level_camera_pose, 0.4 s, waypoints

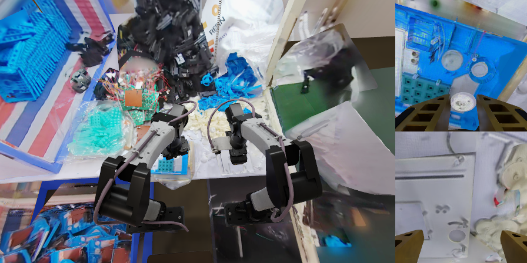R 145 809 334, -1 100 4, -13 -4 99, 77. L -85 775 304, 0 100 1, 95 -1 31, 24. Camera 842, 0 89 46, 100 0 0
R536702334499600504487496599077 L479694326500600501595499531024

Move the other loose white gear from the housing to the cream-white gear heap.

R537708330500600499486501599076 L487687338501600504595497532014
